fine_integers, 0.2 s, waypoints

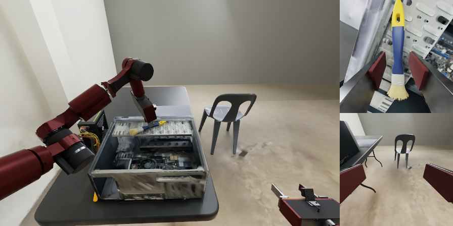R 427 -415 110, 94 1 -35, 1 -100 -1, 92. L 710 103 199, 18 -14 -97, -87 -48 -9, 36. Base. Camera 87 1 643, 85 0 -53, 0 -100 0
42675,-41499,10989,-25727,-77,-17808,9197,70997,10343,19894,26606,-15808,3495,3603,0,0,0

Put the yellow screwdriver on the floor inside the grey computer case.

42658,-41502,10967,-25748,-89,-17800,9194,68851,11708,22521,27381,-14511,3460,3005,1,-3,-18
